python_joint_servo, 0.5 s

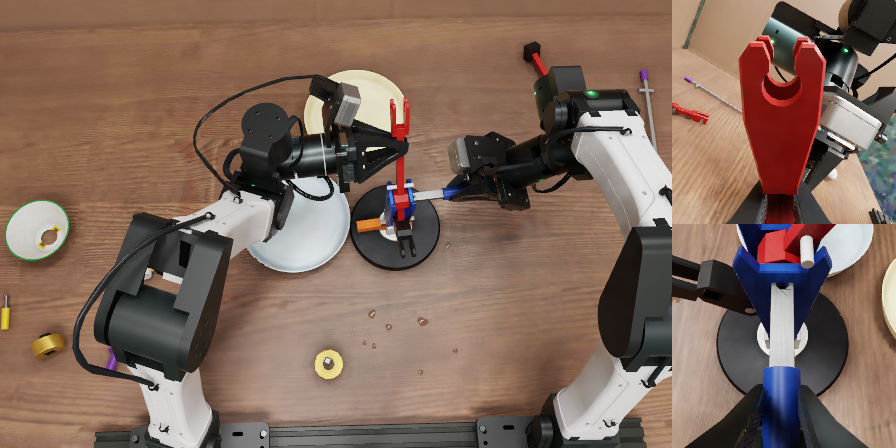R joints 0 111 83 -67 -45 -97, 346 -132 139, -5 70 -71, 100 9 2, 17. L joints -20 114 58 55 65 -29, 384 -43 216, 10 -99 0, -86 -8 50, 12. Camera 36 40 917, 32 1 -95, -2 -100 -1
right.servo_j([-0.006, 1.939, 1.454, -1.164, -0.783, -1.698])
right.gripper.move(0.017)
left.servo_j([-0.340, 1.990, 1.012, 0.964, 1.138, -0.509])
left.gripper.move(0.012)

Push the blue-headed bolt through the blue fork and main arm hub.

right.servo_j([0.008, 1.921, 1.444, -1.149, -0.778, -1.670])
right.gripper.move(0.000)
left.servo_j([-0.340, 1.990, 1.012, 0.964, 1.137, -0.509])
left.gripper.move(0.000)
